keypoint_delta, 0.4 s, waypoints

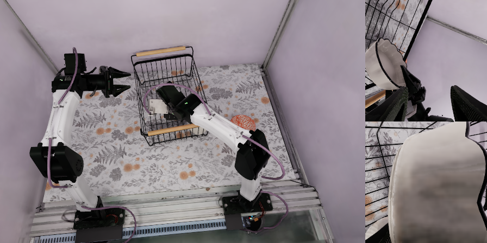R -66 780 512, -26 77 59, -1 -61 79, 45. L -225 670 554, 83 39 39, 17 -85 49, 46. Camera 1000, -1 87 49, 100 2 0

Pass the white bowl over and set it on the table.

R483436452486437573465486485 L503489431502571435453551464
